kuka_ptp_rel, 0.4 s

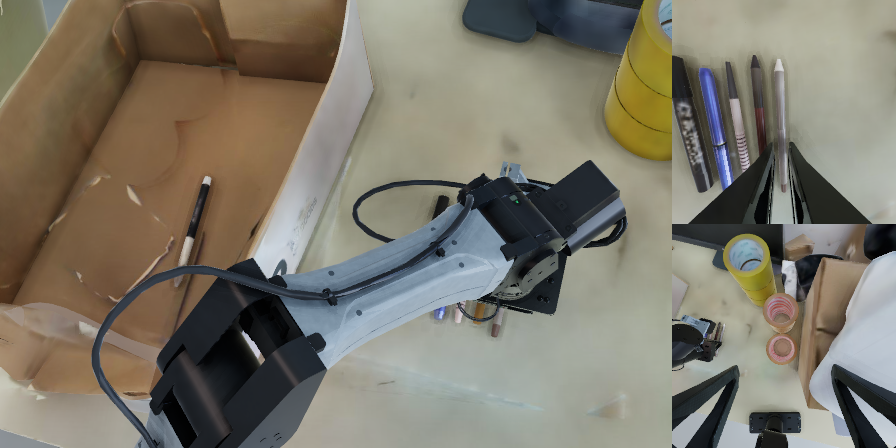R joints -13 76 99 -84 -7 -11, 274 -352 310, 50 1 -87, 0 -100 -1, 98. L joints -54 135 111 -56 -9 -40, 312 -74 18, 23 -4 -97, -23 -97 -1, 17. Camera 0 -1 855, 41 12 -90, 5 -99 -11

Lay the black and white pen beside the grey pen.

R: GRIP(98.2)
L: PTP_REL {A1 0.60, A2 -4.45, A3 7.97, A4 -10.20, A5 0.94, A6 0.45}
L: GRIP(16.5)
